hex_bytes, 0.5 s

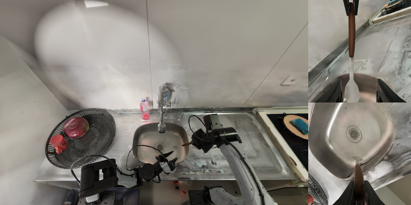R 193 671 293, -33 90 28, 54 43 -73, 11. L 85 742 245, 82 3 57, 51 42 -75, 39. Camera 1013, -3 75 66, 100 3 0

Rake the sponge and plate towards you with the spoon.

7738108947EB7DC7FBFFF7F28037F17E080B83496F
